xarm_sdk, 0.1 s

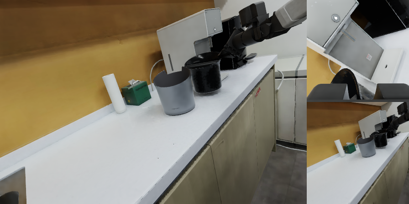R 538 -249 168, 82 -55 -17, -48 -48 -73, 9. Camera 204 451 279, 76 -57 -32, -65 -71 -28
arm.set_servo_cartesian([537.8, -249.1, 168.5, -103.4, -41.0, -114.9])
arm.set_gripper_position(98)

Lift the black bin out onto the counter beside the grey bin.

arm.set_servo_cartesian([534.9, -249.3, 154.3, -102.3, -40.8, -115.2])
arm.set_gripper_position(0)
